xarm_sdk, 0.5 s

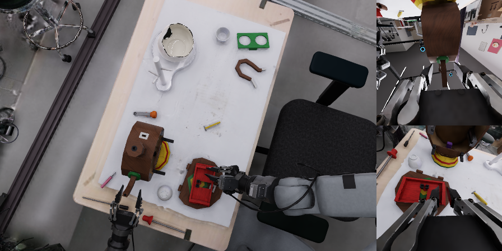R 323 -256 77, 68 26 -69, 50 -84 19, 21. L 482 -61 155, 38 -88 28, 92 40 1, 52. Camera 399 -233 1037, 8 -11 -99, -78 -62 1
right.set_servo_cartesian([322.9, -256.5, 76.8, 164.7, -44.7, 41.9])
right.set_gripper_position(182)
left.set_servo_cartesian([482.4, -61.5, 155.5, 1.4, 73.9, -65.1])
left.set_gripper_position(439)

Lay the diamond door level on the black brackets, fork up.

right.set_servo_cartesian([313.4, -266.3, 71.8, 171.1, -42.4, 35.7])
right.set_gripper_position(188)
left.set_servo_cartesian([482.5, -61.4, 155.5, 1.1, 73.9, -65.4])
left.set_gripper_position(443)
